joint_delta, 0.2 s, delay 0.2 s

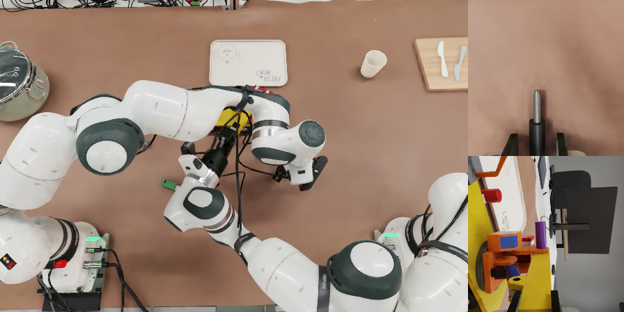R joints -55 -75 120 -89 -18 107 27, 333 12 150, 87 -48 -15, 13 -8 99, 27. L joints -44 60 -39 -79 44 119 32, 237 -144 12, 5 8 -100, -81 58 1, 35. Camera -86 10 1033, 35 1 -94, -1 -100 -1

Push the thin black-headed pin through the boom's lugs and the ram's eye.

R500500500500500500500473 L500500500499502501500465
